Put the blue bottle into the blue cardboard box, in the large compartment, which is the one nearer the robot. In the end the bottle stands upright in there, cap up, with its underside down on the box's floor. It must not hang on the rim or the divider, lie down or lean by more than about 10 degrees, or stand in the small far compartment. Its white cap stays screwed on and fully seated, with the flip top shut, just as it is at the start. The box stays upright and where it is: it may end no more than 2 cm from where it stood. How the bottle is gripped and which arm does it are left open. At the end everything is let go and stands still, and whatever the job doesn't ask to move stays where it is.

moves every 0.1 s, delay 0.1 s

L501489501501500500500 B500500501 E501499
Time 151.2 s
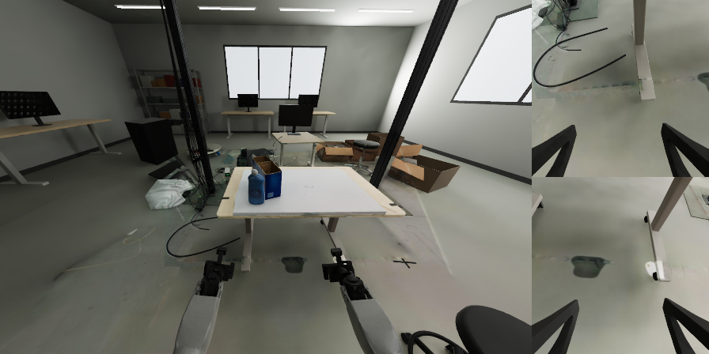C528 R585684370507560580599485502089e579653218 L445686371493563577599514498089e452653220 E500529

L502476503502500499500
L505458505505501498500
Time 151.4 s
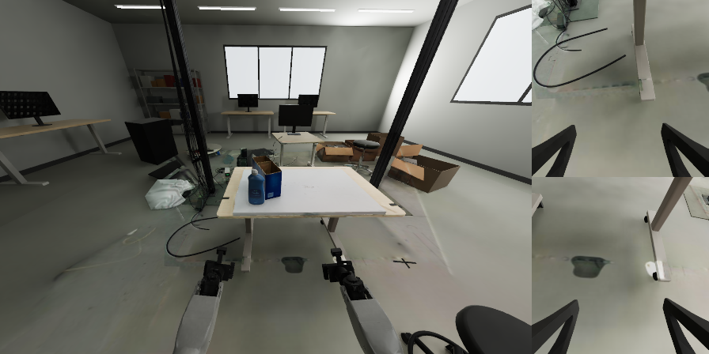C528 R585684370507560580599485502089e579653218 L445684371493563578599514498089e452653220 E500529

L505447507508501497500
L506440507512502496500
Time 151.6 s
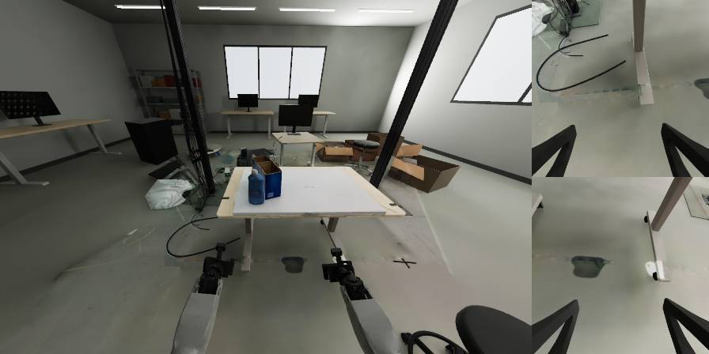C528 R585684370507560580599485502089e579653218 L446676372494560580599513498089e452653220 E500529

L506439507513502496500
L507438507515502496500
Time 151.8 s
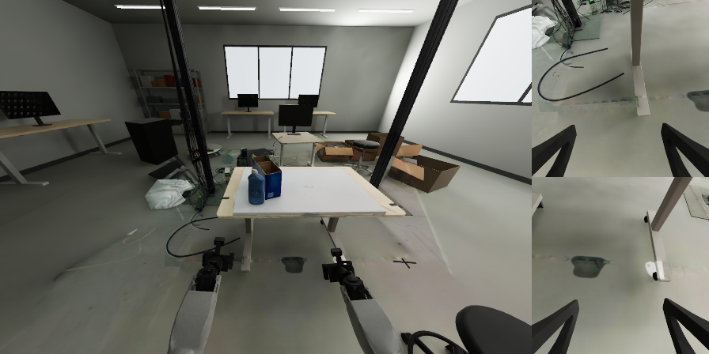C528 R585684370507560580599485502089e579653218 L447664373496553585599511498089e453653220 E500529

L508438506516503495500
L509438506516503495500
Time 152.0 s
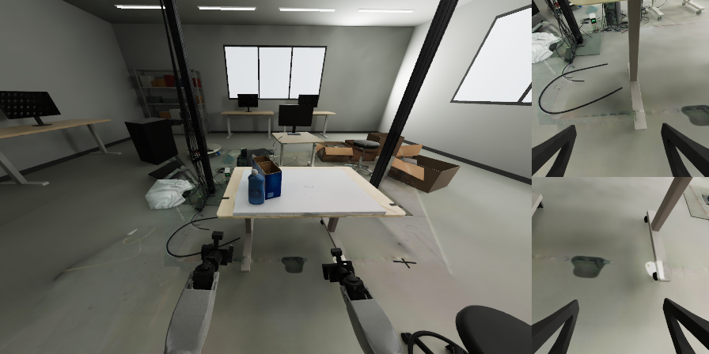C528 R585684370507560580599485502089e579653218 L448652375499544590600508498089e453654220 E500529

L507439506515503496500
L509438506513503497500
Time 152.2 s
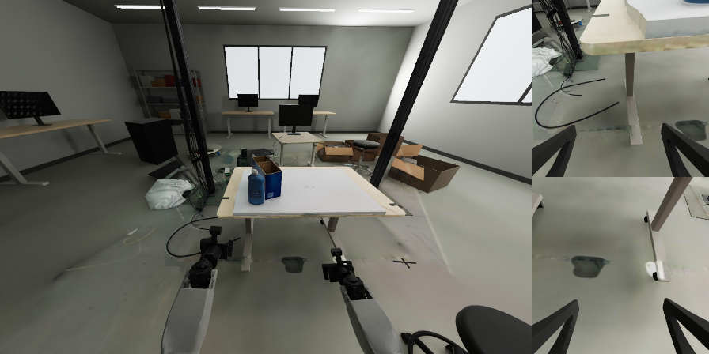C528 R585684370507560580599485502089e579653218 L450641375502534594600505496089e453654221 E500529

L510436506512503497500
L512434505509503497500
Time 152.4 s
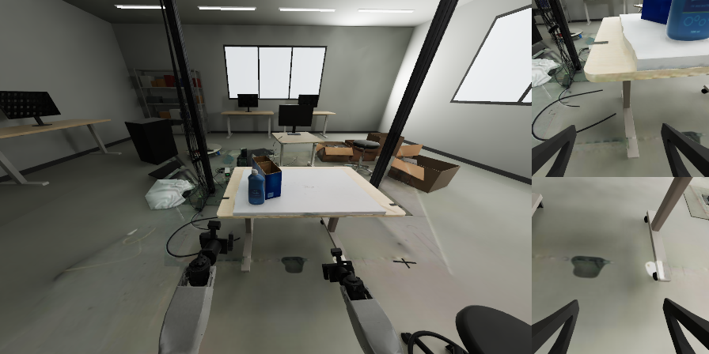C528 R585684370507560580599485502089e579653218 L451630376504527596600504495089e454654222 E500529

L513436504507504498500
L516436503505504499500
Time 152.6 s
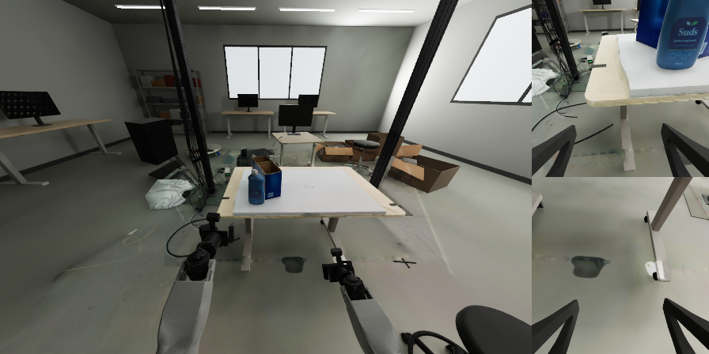C528 R585684370507560580599485502089e579653218 L453618377506521598600502493089e454653226 E500529

L517436502503503499500
L523437499502503499500
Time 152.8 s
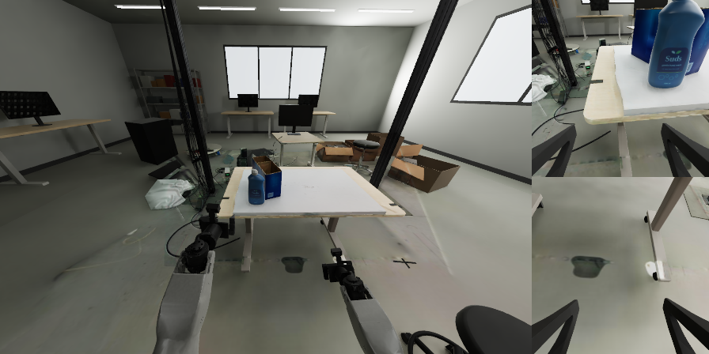C528 R585684370507560580599485502089e579653218 L456607378509520598600501491089e455653232 E500529

L525437498502503499500
L532443494501503499500e454486537
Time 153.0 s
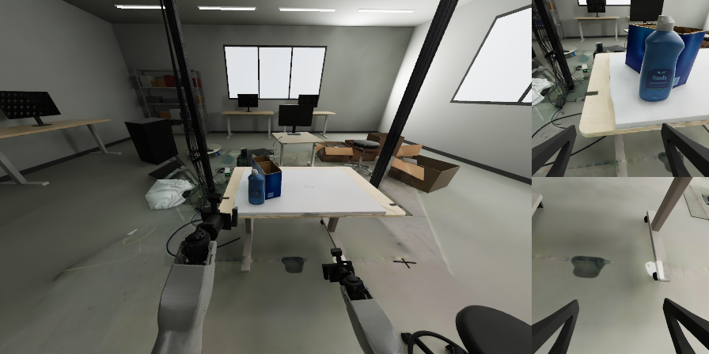C528 R585684370507560580599485502089e579653218 L461596377511519598599501489089e456652239 E500529

L535447492501502499500e409474542
L534461489499503502500e404472536
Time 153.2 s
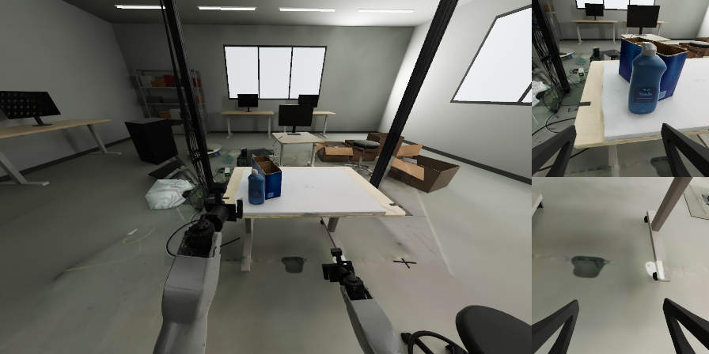C528 R585684370507560580599485502089e579653218 L467586377513517598599498487089e453650245 E500529

L529469487499502503500e420473533
L530472487499502503500e440476530
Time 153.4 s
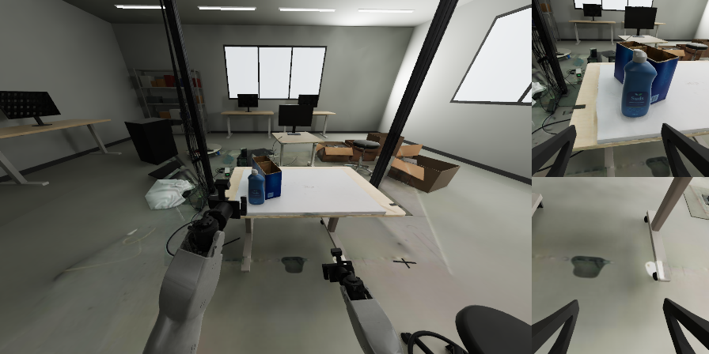C528 R585684370507560580599485502089e579653218 L470583376513517598599497487089e443648248 E500529

L527477488500502503500e458480525
L515483492501501503500e473486517
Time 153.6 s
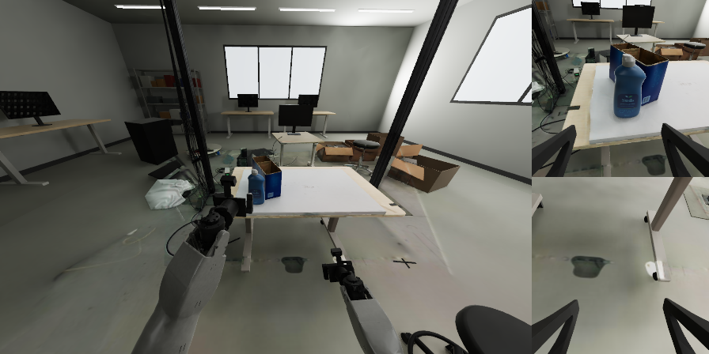C528 R585684370507560580599485502089e579653218 L477579374515519597599498485089e434645252 E500529

L503489496
L505494497
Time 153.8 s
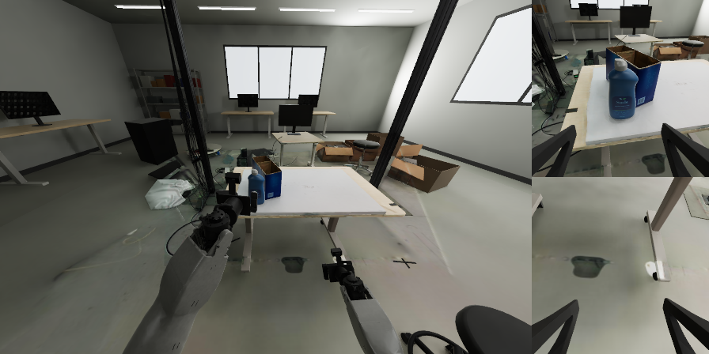C528 R585684370507560580599485502089e579653218 L479576373514518597599500486089e430642255 E500529

L509496496e484492506
L509495496501501500500e479489507
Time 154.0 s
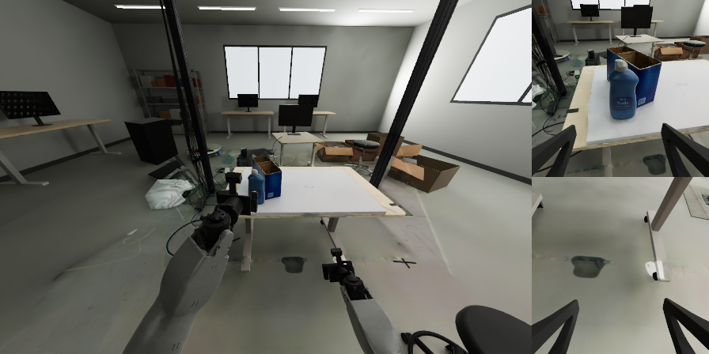C528 R585684370507560580599485502089e579653218 L480576372514519597599499486089e429642256 E500529

L506493496
L501492498
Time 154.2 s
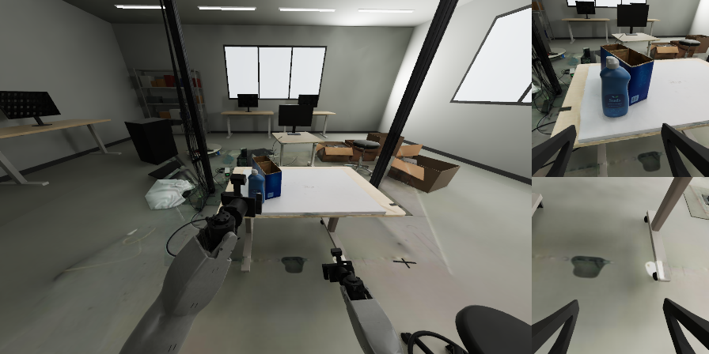C528 R585684370507560580599485502089e579653218 L483576371515519597599499485089e426640257 E500529

L505495497e487492505
L504496498e486492504
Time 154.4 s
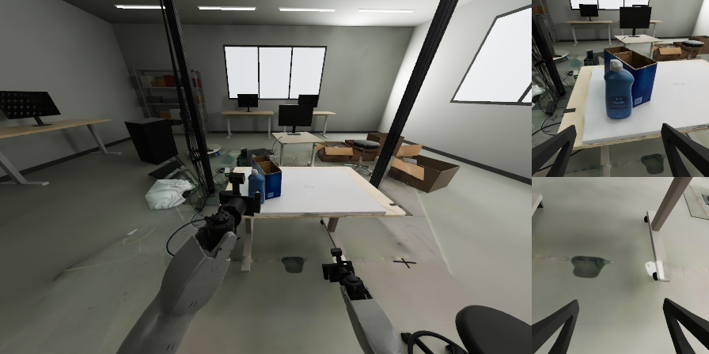C528 R585684370507560580599485502089e579653218 L483576371514518597599499486089e425640258 E500529

L499495499
L495495500
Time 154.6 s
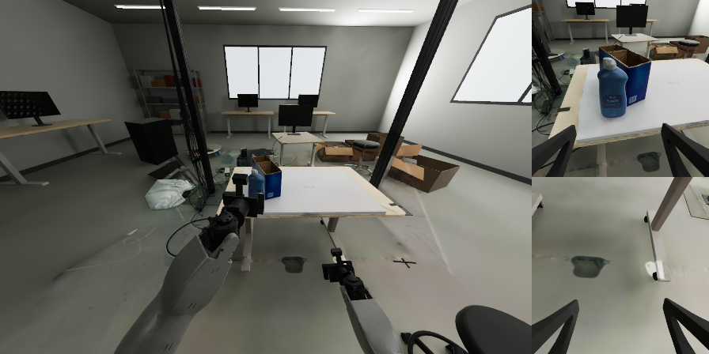C528 R585684370507560580599485502089e579653218 L484576371516519597599499484089e423639258 E500529

L500497499
L500497499
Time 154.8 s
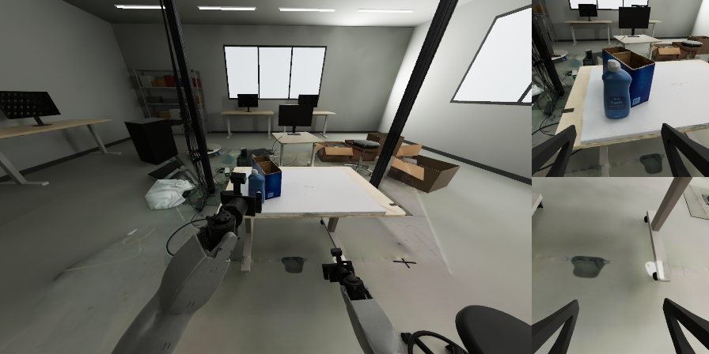C528 R585684370507560580599485502089e579653218 L483575371515518597599500485089e422638259 E500529

L500497500
hold
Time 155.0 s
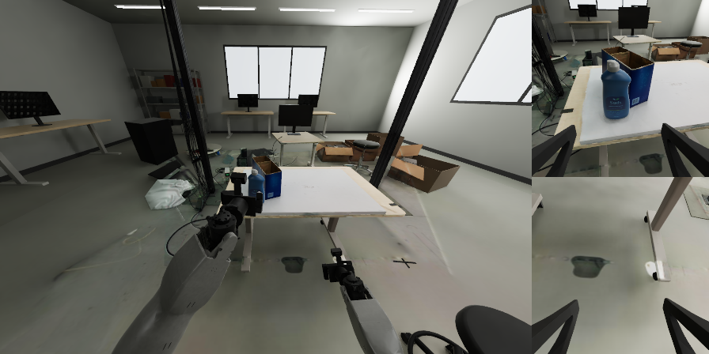C528 R585684370507560580599485502089e579653218 L483575371515518597599500485089e422638259 E500529

hold
hold
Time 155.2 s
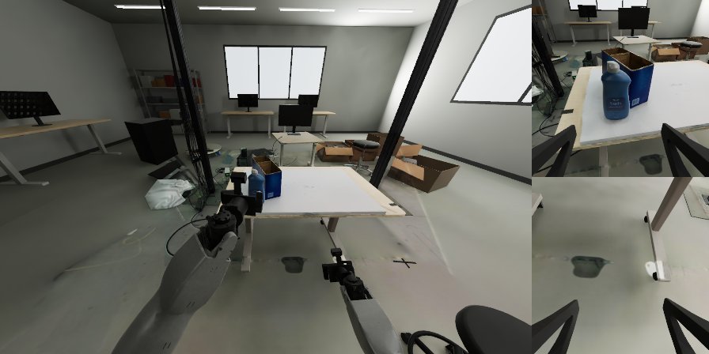C528 R585684370507560580599485502089e579653218 L483574371515518597599500485089e422638259 E500529

hold
B505500500
B510500500
B515500501
B518500500
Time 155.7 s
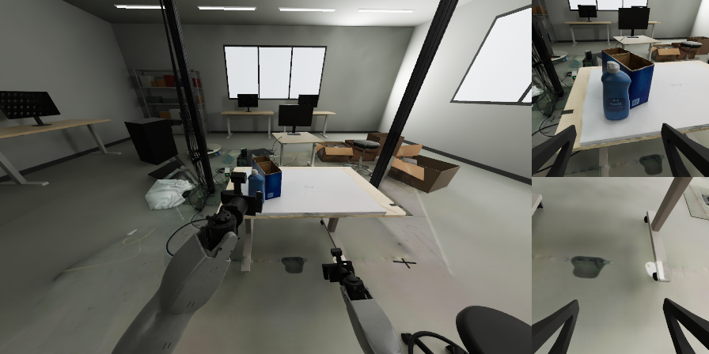C528 R585684370507560580599485502089e579653218 L483574371515518597599500485089e422638259 E500529

B519500500
B520500500
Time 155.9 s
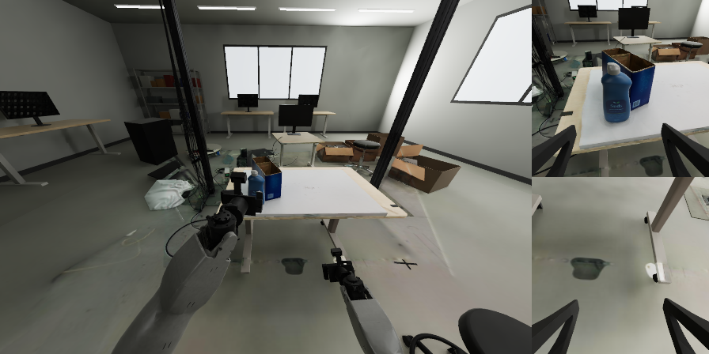C528 R586687363508560580599485502089e579657212 L485578365515518597599500484089e423641254 E500529

B520500500
B520500500
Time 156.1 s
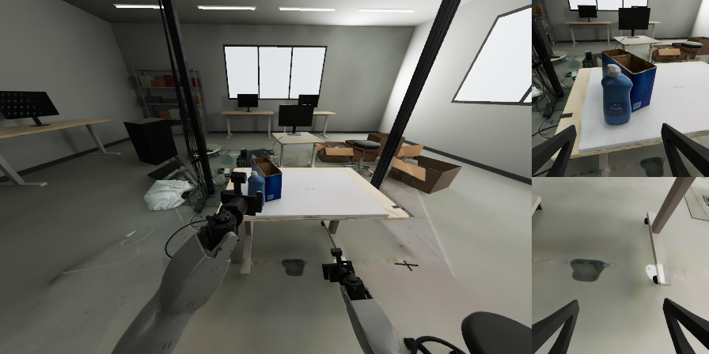C528 R585687364507560580599485502089e578657213 L483578365515518597599500485089e422642254 E500529

B519500500
B519500500
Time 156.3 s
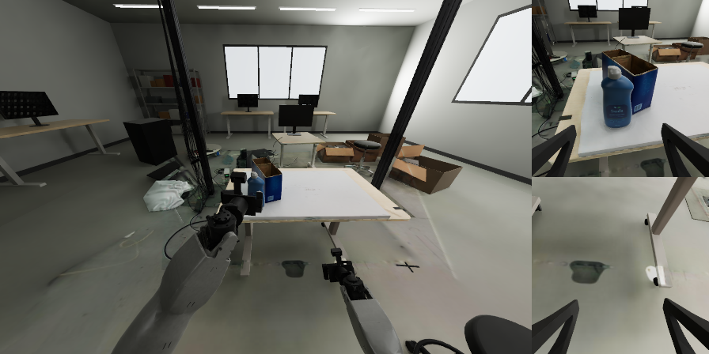C529 R587694362507560580599485502089e581664210 L485585363515518597599500485089e424648251 E500529

B519500500
B519500500
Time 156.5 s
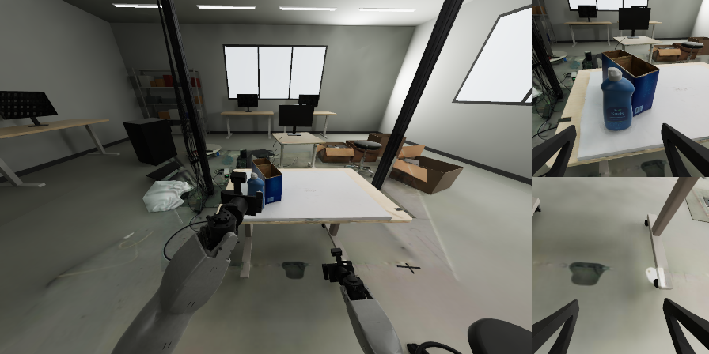C530 R586691360509560579599485500089e576661208 L484582363517518597599500483089e421645253 E500529

B519500500
B520500500
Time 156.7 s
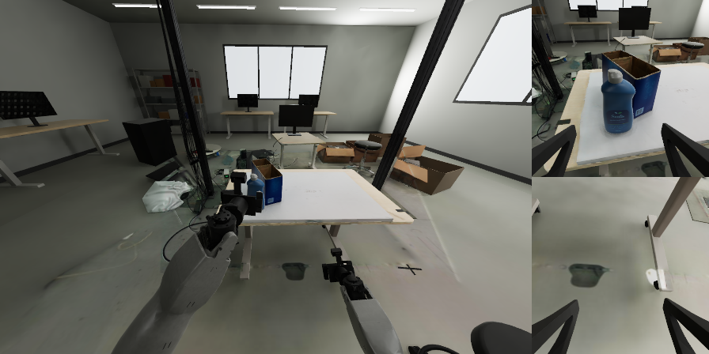C530 R586691362508560579599485501089e578661210 L484582364516518597599500484089e422646253 E500529

B520500500
B520500500
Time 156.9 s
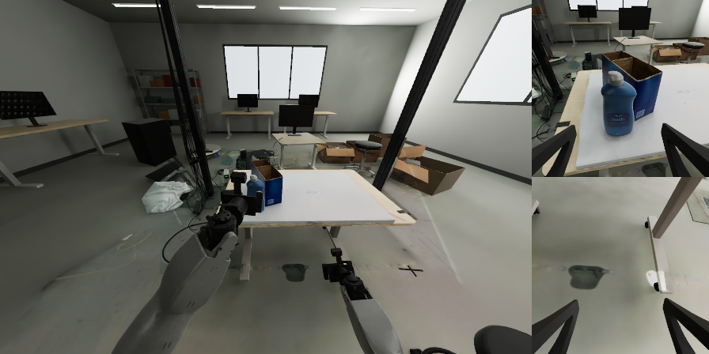C529 R590686363507560580599485502089e584656212 L488577365515518597599500485089e427641253 E500529

B520500500
B519500500
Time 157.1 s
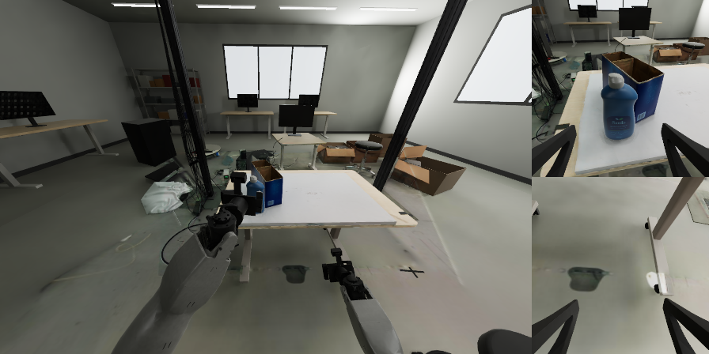C529 R585688362508560580599485502089e579658210 L483579363515518597599500485089e422643251 E500529

B519500500
B519500500
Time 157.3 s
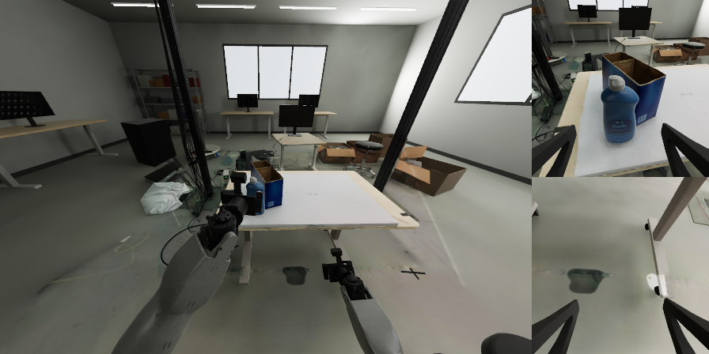C529 R589686364508560580599485502089e582656212 L487577365515518597599500485089e426641254 E500529

B519500500
B514500500
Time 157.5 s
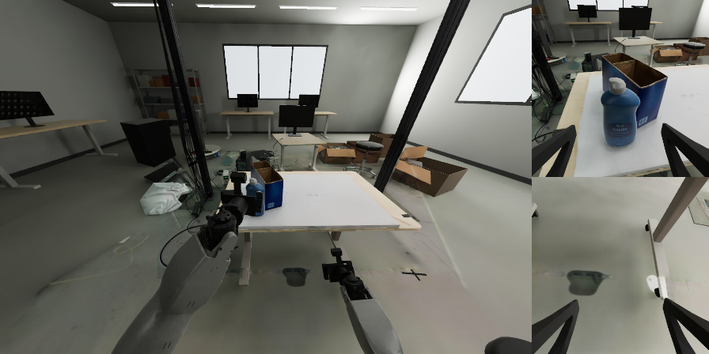C528 R585687363508560580599485502089e578656212 L483577365515518597599500485089e422641253 E500529

B509500500
hold
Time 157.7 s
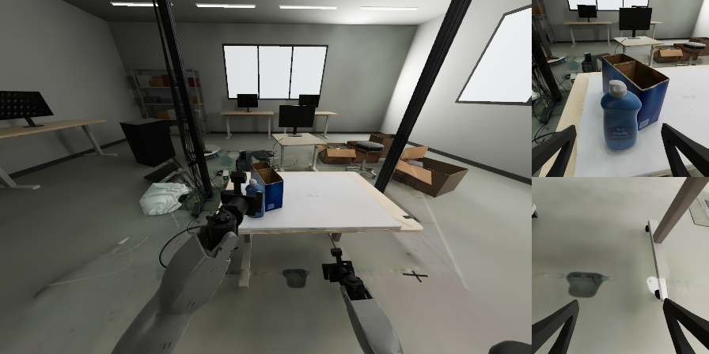C528 R592686364508560580599485501089e584656212 L490577366516518597599500484089e428641254 E500529

hold
hold
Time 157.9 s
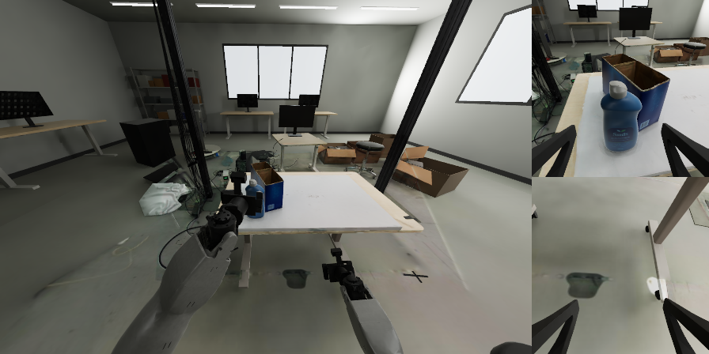C528 R592686363508560580599485501089e584656212 L490577365516518597599500484089e428641254 E500529

hold
L501502511498501500500
L502504521496501500500
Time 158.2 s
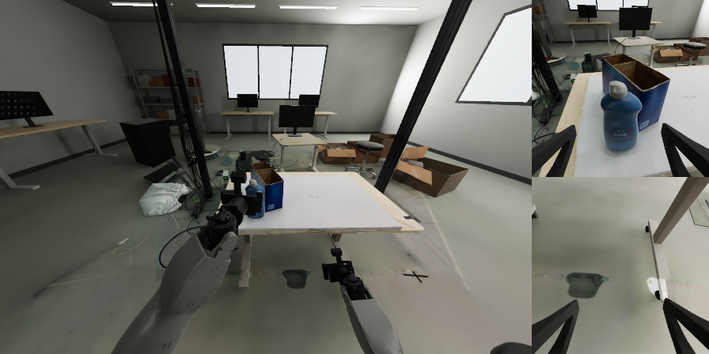C528 R592686363508560580599485501089e584656212 L490577366515518597599500484089e428640254 E500529

L503504532492502500482
L506504534490503501482e498480535
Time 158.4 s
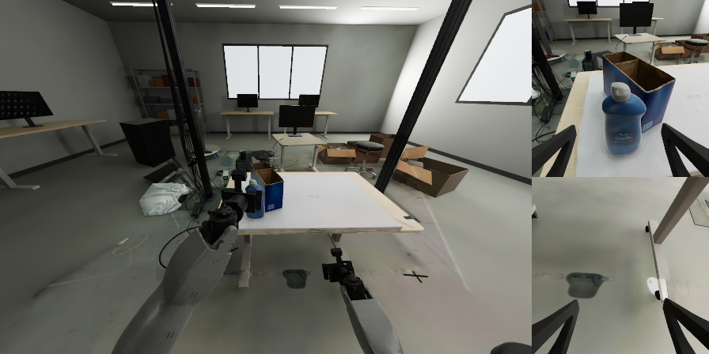C528 R592686363508560580599485501089e584656212 L490579370515522596599500484084e429639258 E500529

L507501531491503500492e492477535
L500496518497501501500
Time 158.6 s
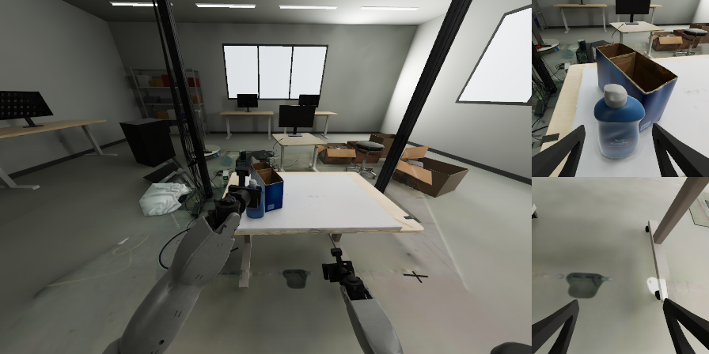C528 R592686363508560580599485501089e584656212 L493580377519530594598498480070e430636264 E500529

L495495516498499501486
L502503515496500501486e488483515
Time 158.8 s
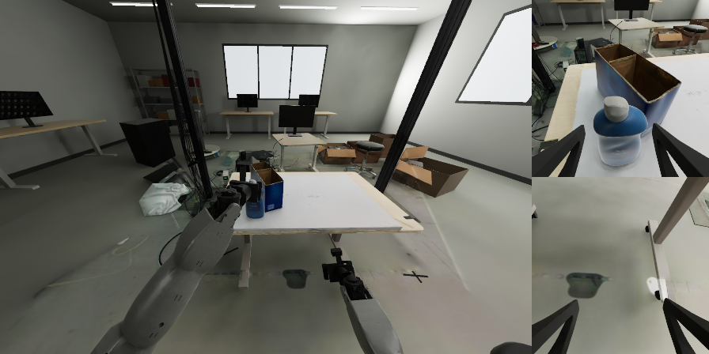C528 R592686363508560580599485501089e584656212 L492579380518531593598499481067e428632269 E500529

L505505516496501500493e484479517
L500497515498501500500
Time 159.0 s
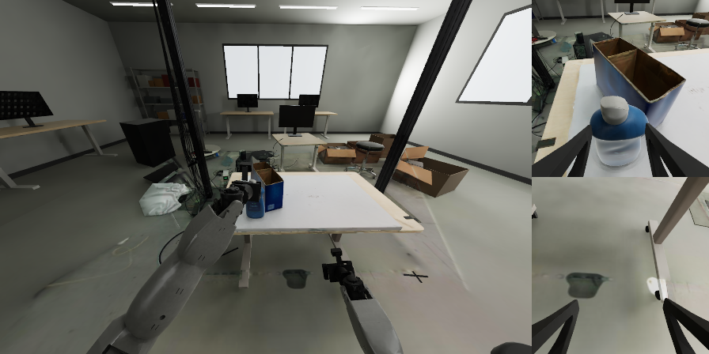C528 R592686363508560580599485501089e584656212 L494582383519535591598499480056e427630271 E500529

L493495514
L500499507499500500500e484483509
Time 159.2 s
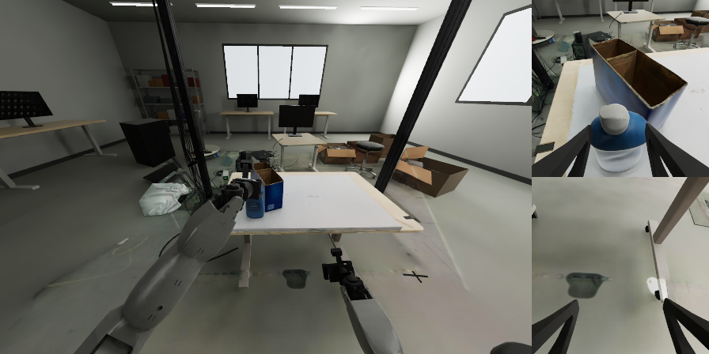C528 R592686363508560580599485501089e584656212 L493580386518536592598499481056e424627274 E500529

L504501504499501500496e479480509
L499499506
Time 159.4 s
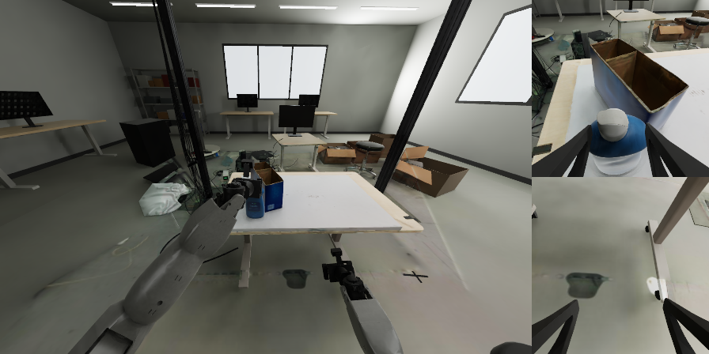C528 R592686363508560580599485501089e584656212 L495582386520537591598498479055e422625275 E500529

L493494511
L501499509e488484508
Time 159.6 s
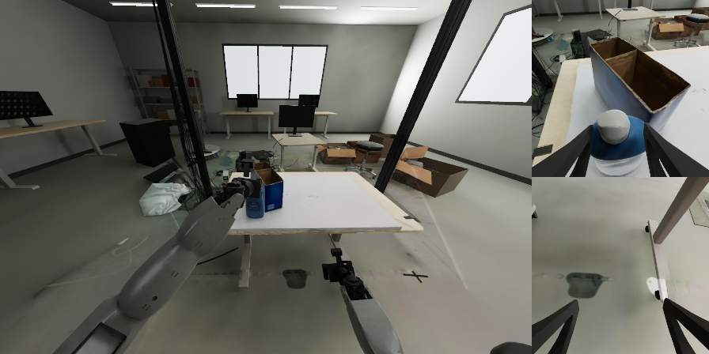C528 R592686363508560580599485501089e584656212 L493581388519537591598500480052e419621276 E500529

L504502506e485482508
L498498503499500500466
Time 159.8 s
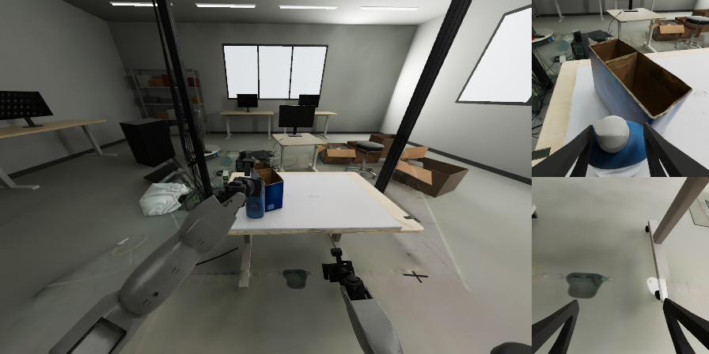C528 R592686363508560580599485501089e584656212 L495582389519537591598499479052e418619278 E500529

L494495503500499500466
L501500500500501500480
